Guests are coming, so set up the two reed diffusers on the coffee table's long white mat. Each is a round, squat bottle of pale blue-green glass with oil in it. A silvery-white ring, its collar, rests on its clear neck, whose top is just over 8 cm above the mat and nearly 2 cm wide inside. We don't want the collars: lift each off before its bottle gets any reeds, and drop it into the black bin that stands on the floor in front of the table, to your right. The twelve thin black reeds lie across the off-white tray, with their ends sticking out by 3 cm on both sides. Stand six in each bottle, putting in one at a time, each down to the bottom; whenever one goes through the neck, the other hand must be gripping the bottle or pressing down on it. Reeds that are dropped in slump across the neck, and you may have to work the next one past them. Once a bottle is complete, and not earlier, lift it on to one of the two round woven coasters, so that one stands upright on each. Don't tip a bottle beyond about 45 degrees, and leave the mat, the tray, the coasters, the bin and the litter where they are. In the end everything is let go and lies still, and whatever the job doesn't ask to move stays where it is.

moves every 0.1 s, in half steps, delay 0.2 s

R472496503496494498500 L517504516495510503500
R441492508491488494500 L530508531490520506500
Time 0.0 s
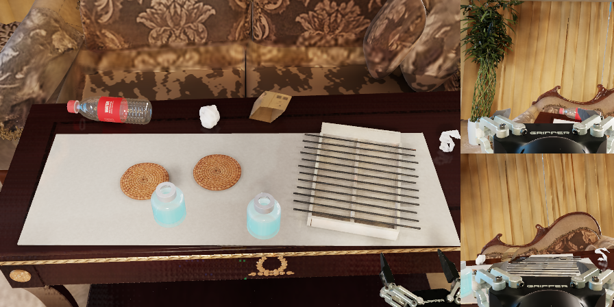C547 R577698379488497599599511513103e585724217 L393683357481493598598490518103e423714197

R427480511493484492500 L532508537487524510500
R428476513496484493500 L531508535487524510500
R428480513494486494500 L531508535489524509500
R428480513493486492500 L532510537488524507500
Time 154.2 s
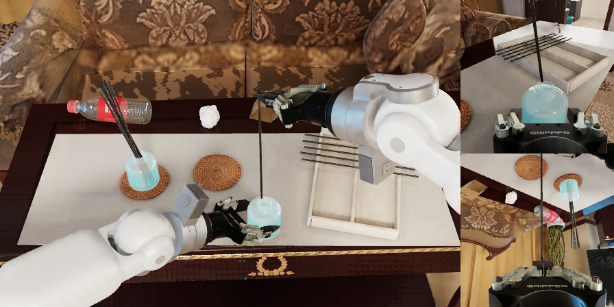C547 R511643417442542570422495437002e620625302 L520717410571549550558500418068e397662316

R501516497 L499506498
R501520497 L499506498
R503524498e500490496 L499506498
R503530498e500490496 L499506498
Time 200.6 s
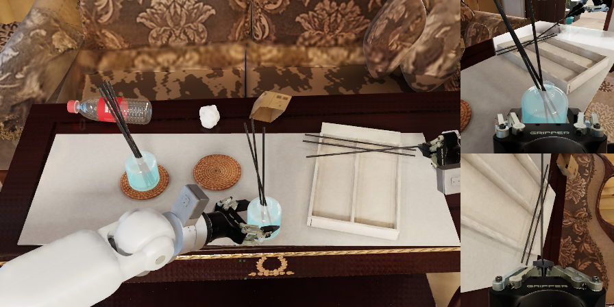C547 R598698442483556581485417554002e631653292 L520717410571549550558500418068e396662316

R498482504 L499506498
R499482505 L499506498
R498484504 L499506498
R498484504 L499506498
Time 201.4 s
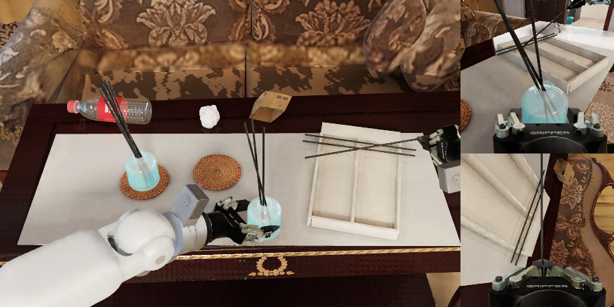C547 R596693442481554582481416551002e631652291 L520717410571549550558500418068e396662316

L499506498
L499506498
L499506498
R487472498507490489499 L499506498
R476446496513480478499 L499506498
R467436492516476476499 L499506498
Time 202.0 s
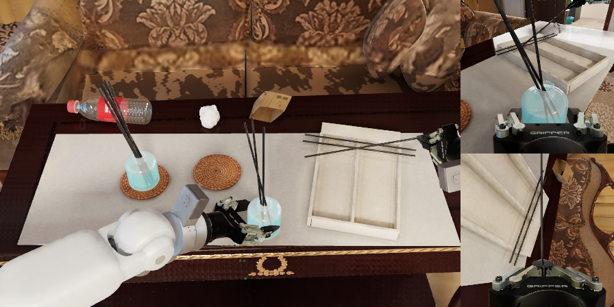C547 R595692442481553582479416550002e631652291 L520717410571549550558500418068e396662316

R465438489516476476499 L499506498
R460442484513476476499 L499506498
R457438484515476475499 L499506498
R452438482515476475499 L499506498
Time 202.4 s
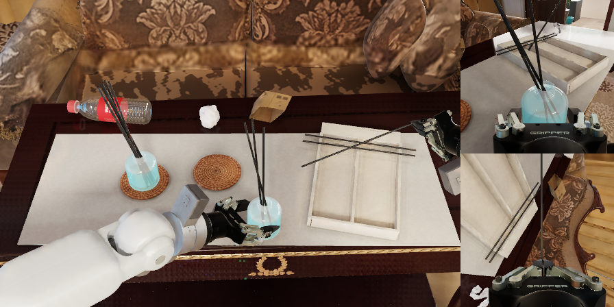C547 R589679440476548584457417535002e632648289 L520717410571549550558500418068e396662316

R449442477515476475499 L499506498
R449446477514478477499 L499506498
R452454475511480479499e502500496 L499506498
R452458475511482479499e501502497 L499506498
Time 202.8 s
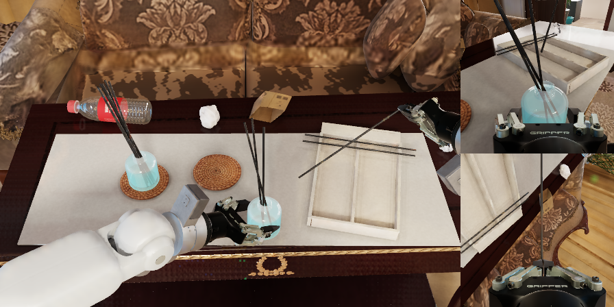C547 R578667436469544584437424517002e633645288 L520717410571549550558500418068e396662316

R454464474510482482499 L499506498
R452474471509482480499 L499506498
R454460474512484481499 L499506498
R447460474512482481499 L499506498
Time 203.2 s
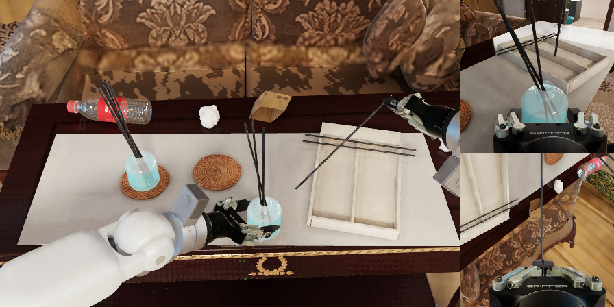C547 R568658431464542583426433502002e633645287 L520717410571549550558500418068e396662316

R445464475512480481499 L499506498
R442466477512480481499 L499506498
R441470480512482481499 L499506498
R436472480512482481499 L499506498
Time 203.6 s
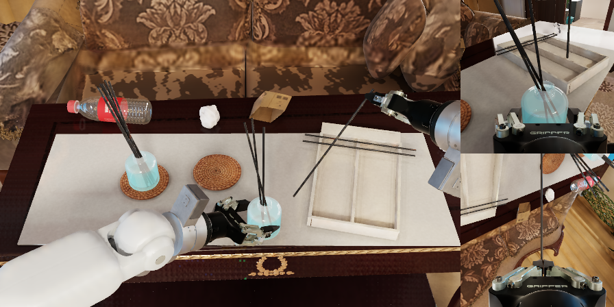C547 R558651425459540582418445486002e633642287 L520717410571549550558500418068e396662316

R435476481512482481499 L499506498
R436478483512482481499 L499506498
R435482486511480479499 L499506498
R434486488511480479499 L499506498
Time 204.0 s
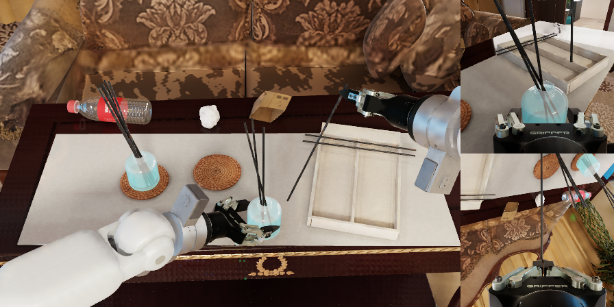C547 R545645421454540579414458471002e631640291 L520717410571549550558500418068e396662316

R434490491512482481499 L499506498
R434494491512482481499 L499506498
R433498489511482479499 L499506498
R462500495506490487499 L499506498
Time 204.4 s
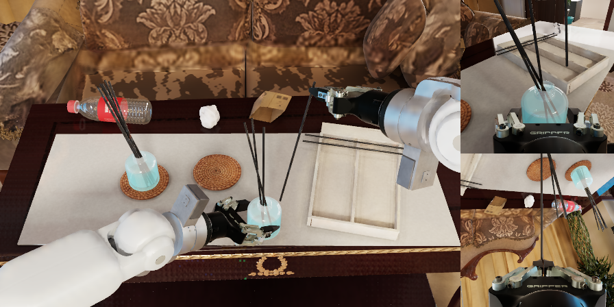C547 R531642419448540576414474455002e628637295 L520717410571549550558500418068e396662316

R465500493505490490499e490470506 L499506498
R464502494506490487499e487464506 L499506498
R462500495506490487499 L499506498
R480502498505494492499 L499506498
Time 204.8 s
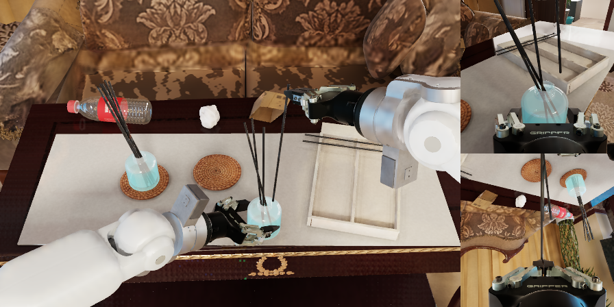C547 R521641417445541573417485446002e625634299 L520717410571549550558500418068e396662316

R487504498503496493499 L499506498
R484504496503494493499e493474500 L499506498
R478502495503494493499e492468498 L499506498
R487502498503498493499 L499506498
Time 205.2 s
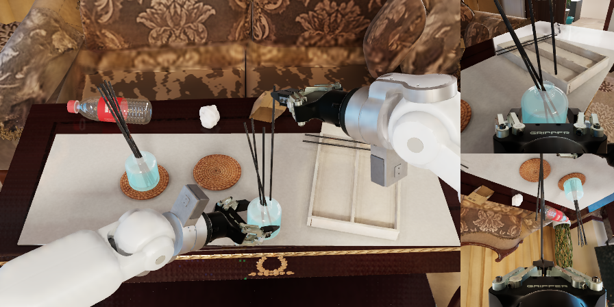C547 R516641416444542571419491441002e623630300 L520717410571549550558500418068e396662316

R487504498504496495499 L499506498
R487504498504496495499 L499506498
R487506498501496495499e492474498 L499506498
R486504497501496495499e491468496 L499506498
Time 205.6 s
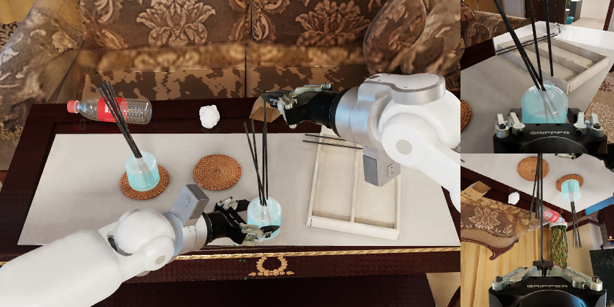C547 R513641415443542571421496439002e621626301 L520717410571549550558500418068e396662316

L499506498
L499506498
R501504502 L499506498
L499506498
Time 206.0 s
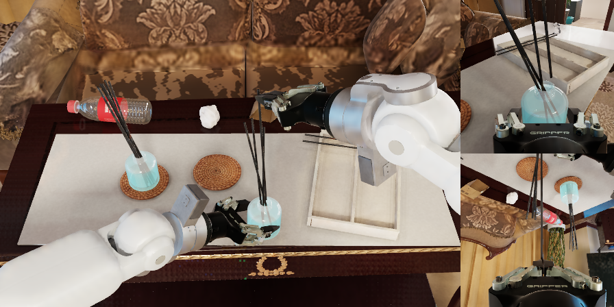C547 R511642414442543570422498437002e620622301 L520717410571549550558500418068e396662316

L499506498
L499506498
L499506498
L499506498
R499502505 L499506498
R494506509 L499506498
R495512508 L499506498
R497518507 L499506498
R499524503e498490497 L499506498
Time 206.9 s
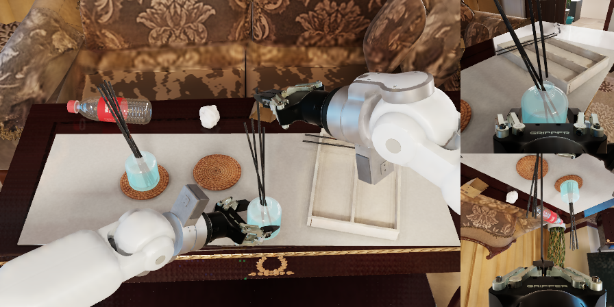C547 R510641415442542570422499437002e619622301 L520717410571549550558500418068e396662316

R500530500e500488493 L499506498
R502518496 L499506498
R500512496 L499506498
R501514497 L499506498
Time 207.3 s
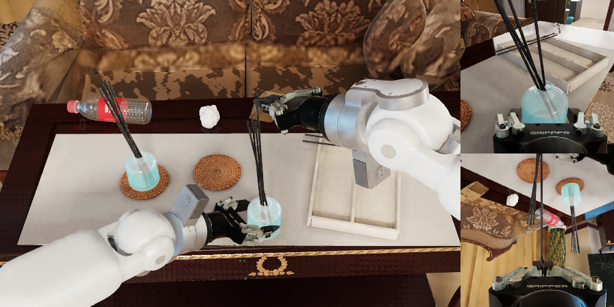C547 R510646416443543570422498437002e619621301 L520717410571549550558500418068e396662316

R502516496 L499506498
R502522496 L499506498
R503526498 L499506498
R502530499e502498496 L499506498
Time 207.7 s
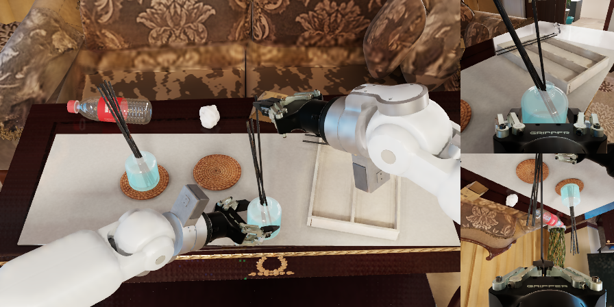C547 R510646415442542570422499437002e619621301 L520717410571549550558500418068e396662316

R502532499e501496497 L499506498
R500522496 L499506498
R500512496 L499506498
R500512496 L499506498
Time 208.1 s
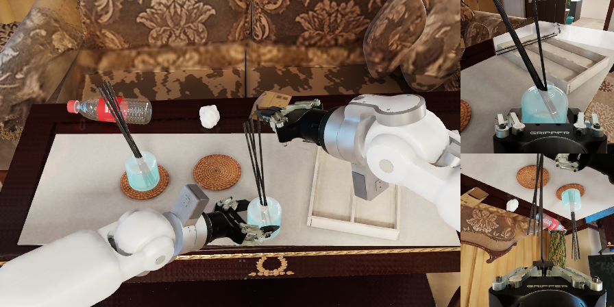C547 R510651416443543570422498437002e620621300 L520717410571549550558500418068e396662316

R501518495 L499506498
R502522496 L499506498
R501526497 L499506498
R501530497 L499506498
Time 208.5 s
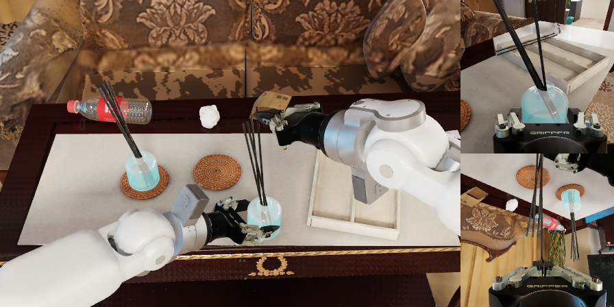C547 R510652415443542570422499437002e620621300 L520717410571549550558500418068e396662316

R502530496 L499506498
R503530498 L499506498
R503530498 L499506498
R502530496 L499506498
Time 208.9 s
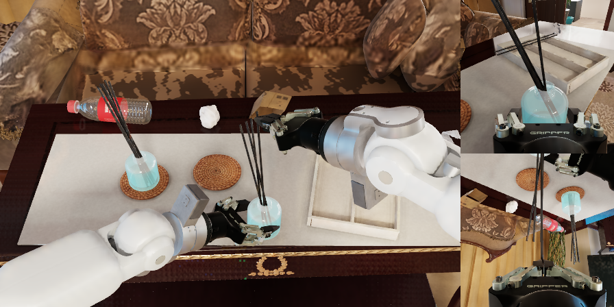C547 R510654415442542570422499437002e620622300 L520717410571549550558500418068e396662316

R502530496 L499506498
R502530496 L499506498
R502530496 L499506498
R502530496 L499506498
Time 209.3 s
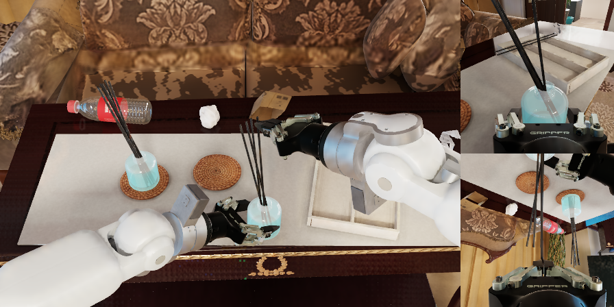C547 R511657414442542570422499437002e621623300 L520717410571549550558500418068e396662316

R502530496 L499506498
R502532496 L499506498
R502530496 L499506498
R503524498 L499506498
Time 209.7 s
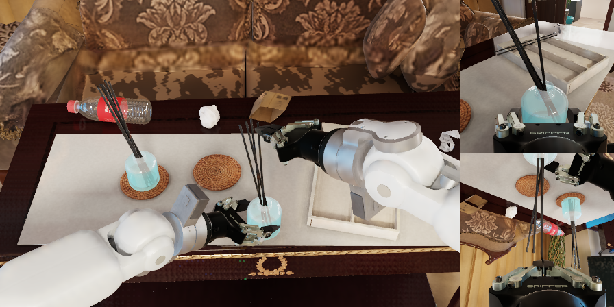C547 R511660414442542570422499437002e621624300 L520717410571549550558500418068e396662316

R502518499 L499506498
R502516499 L499506498
R502516499 L499506498
R501516497 L499506498
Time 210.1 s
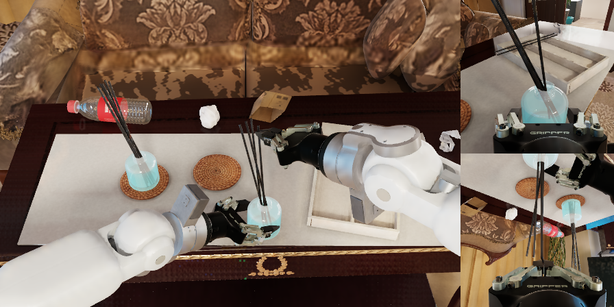C547 R511662414443542570422499437002e621625300 L520717410571549550558500418068e396662316

R501514497 L499506498
R502510499 L499506498
R500506500 L499506498
L499506498
L499506498
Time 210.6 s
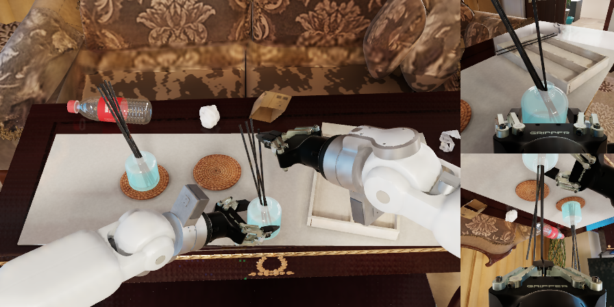C547 R511663414443543570422499437002e622625300 L520717410571549550558500418068e396662316

L499506498
R500500500501500502515 L499506498
R500500500501500502515 L499506498
R499500498500500500511 L499506498
L499506498
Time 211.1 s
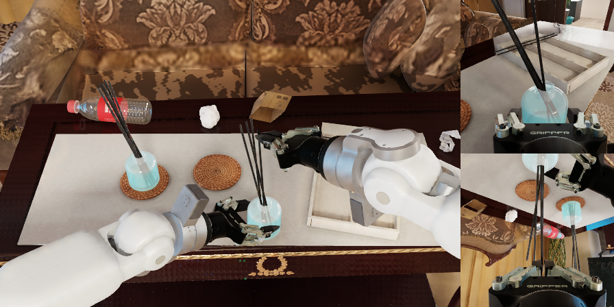C547 R511663414443542570422498437009e622625300 L520717410571549550558500418068e396662316

L499506498
L499506498
L499506498
R517482485 L499506498
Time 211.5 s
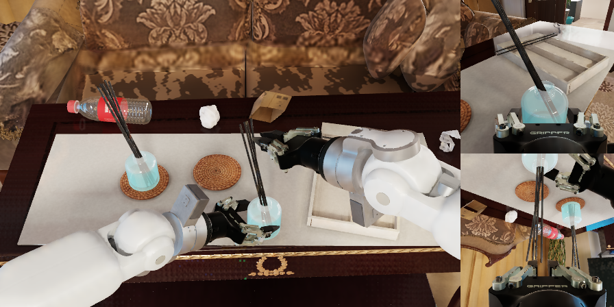C547 R511664414443542570422498437016e622626299 L520717410571549550558500418068e396662316

R534468468499502503500 L499506498
R550470479496512512500 L499506498
R553486496491518520500 L499506498
R555506509488522523500 L499506498
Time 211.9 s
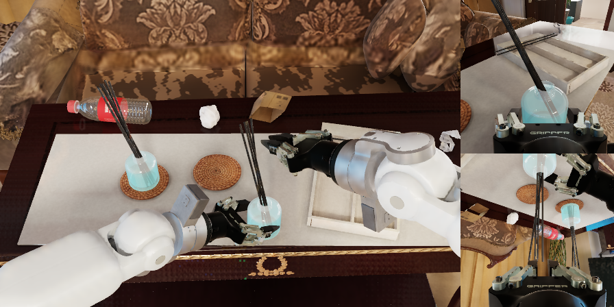C547 R516662410443543570421495439016e625626295 L520717410571549550558500418068e396662316

R555518518487524524500 L499506498
R552532515484522524500 L499506498
R555530518484524524500 L499506498
R556528520484524524500e513534487 L499506498
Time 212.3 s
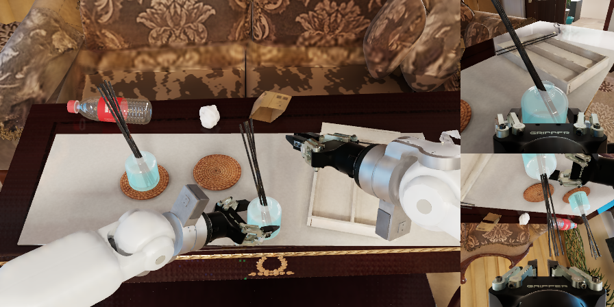C547 R527662412448539576415476453016e630630290 L520717410571549550558500418068e396662316

R556528520485524525500e513534487 L499506498
R556528520485524525500 L499506498
R556530520484524524500 L499506498
R557530521484524524500 L499506498
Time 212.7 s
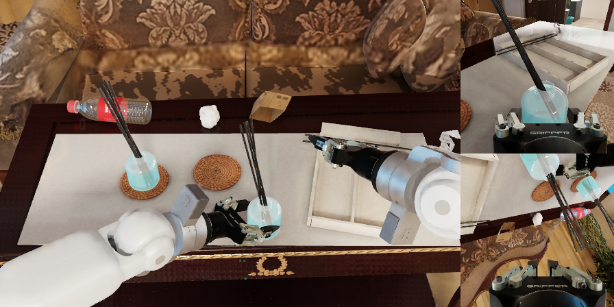C547 R538667416454539580415456472016e632636287 L520717410571549550558500418068e396662316

R559532520484524524500 L499506498
R560534522485524525500 L499506498
R560534522485524525500 L499506498
R560538522484526524500 L499506498
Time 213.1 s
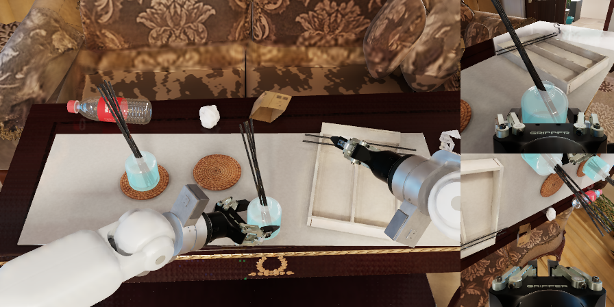C547 R549672420460540583421439492016e633638285 L520717410571549550558500418068e396662316

R561536524484526524500 L499506498
R558538523484524524500e502526499 L499506498
R562540525486524523500e503526501 L499506498
R558542523486522523500 L499506498
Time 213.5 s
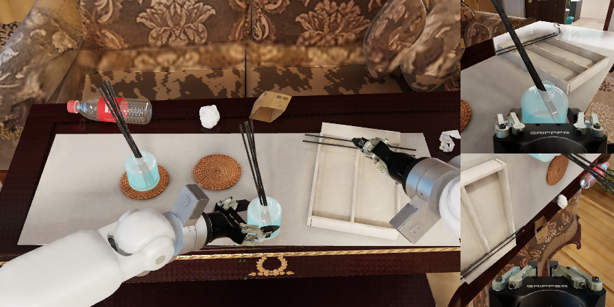C547 R560679425468543584434426513016e634641285 L520717410571549550558500418068e396662316

R560540522486522523500 L499506498
R559540525486524523500 L499506498
R557542524486524523500 L499506498
R554544523486522523500 L499506498
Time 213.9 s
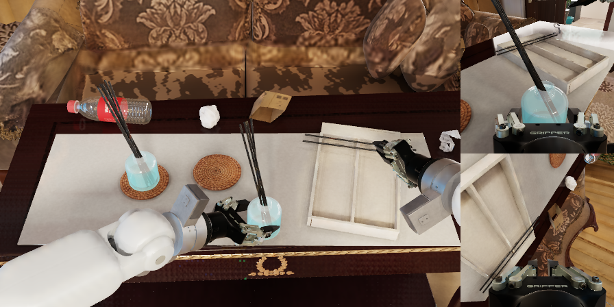C547 R572686429473547584452418530016e634645285 L520717410571549550558500418068e396662316

R557544524486522520500 L499506498
R559544525486522520500 L499506498
R557544524487522522500 L499506498
R558544523486522520500 L499506498
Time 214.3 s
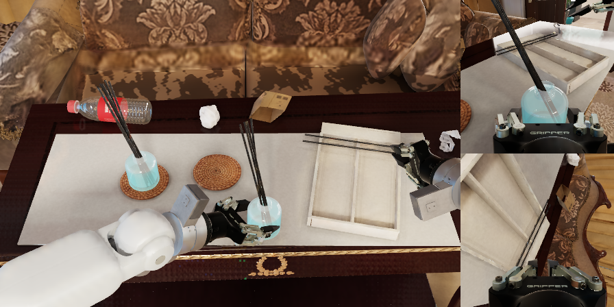C547 R582694434479551583472415545016e633647288 L520717410571549550558500418068e396662316

R556544522486520520500 L499506498
R537526515493512511500e495522510 L499506498
R533526512493512511500e495522508 L499506498
R532528514490514515500 L499506498
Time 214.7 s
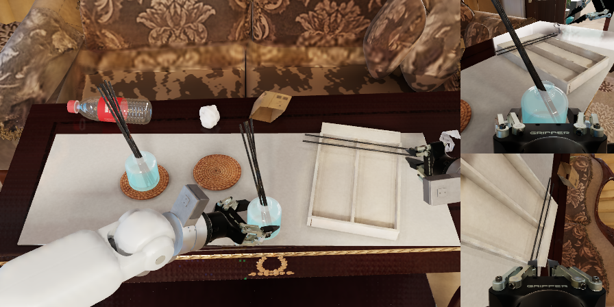C547 R592702438482556581491417555016e631649291 L520717410571549550558500418068e396662316

R537530515491514512500 L499506498
R524518509496508505500 L499506498
R519516505496506505500 L499506498
R518516506495508508500 L499506498
